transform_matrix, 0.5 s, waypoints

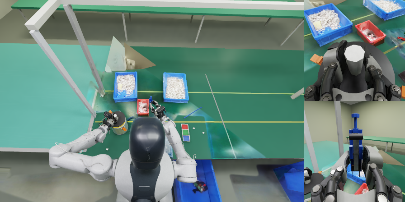R 507 -32 447, 70 59 39, 65 -76 0, 24. L 477 287 252, 87 -44 -21, -45 -89 0, 27. Camera -108 -20 1408, 55 -1 -84, 2 -100 2
right matrix: -0.301 0.647 0.701 0.507 -0.254 -0.763 0.595 -0.032 0.919 0.001 0.394 0.447; gripper: 0.024
left matrix: 0.184 -0.450 0.874 0.477 -0.097 -0.893 -0.440 0.287 0.978 -0.004 -0.208 0.252; gripper: 0.027

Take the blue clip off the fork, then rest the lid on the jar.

right gripper: 0.000
left matrix: 0.190 -0.449 0.873 0.477 -0.098 -0.893 -0.438 0.288 0.977 -0.002 -0.214 0.237; gripper: 0.000
